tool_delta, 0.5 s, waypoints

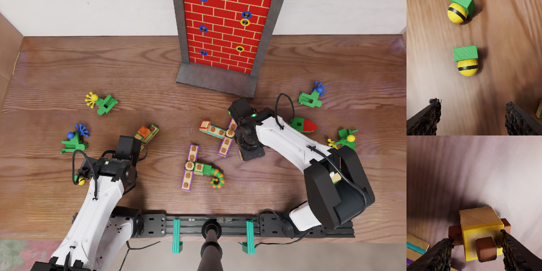R 137 828 242, 0 100 -1, 28 -1 -96, 39. L -303 791 139, -53 84 10, 26 5 96, 50. Camera 873, -1 94 34, 100 1 0

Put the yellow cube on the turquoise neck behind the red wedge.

R499498497501500500501 L514493536505508484501
